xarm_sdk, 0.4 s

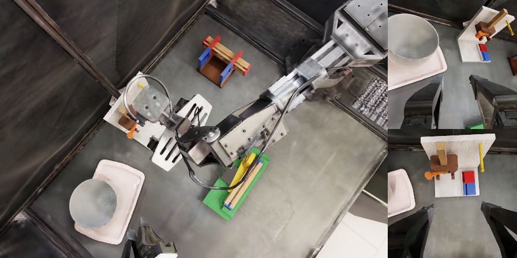R 215 -6 228, 57 7 -82, 9 -100 -3, 61. L 120 203 199, 76 -33 -56, -6 -90 44, 36. Camera 97 35 766, 12 -14 -98, -77 -64 0
right.set_servo_cartesian([214.8, -6.1, 227.9, -178.2, -34.8, 4.2])
right.set_gripper_position(803)
left.set_servo_cartesian([120.5, 203.0, 199.4, 141.8, -44.4, 25.1])
left.set_gripper_position(473)

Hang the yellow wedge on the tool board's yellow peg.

right.set_servo_cartesian([146.5, -28.9, 205.9, -179.3, -37.2, 5.6])
right.set_gripper_position(812)
left.set_servo_cartesian([120.6, 203.0, 199.7, 141.7, -44.4, 25.3])
left.set_gripper_position(488)
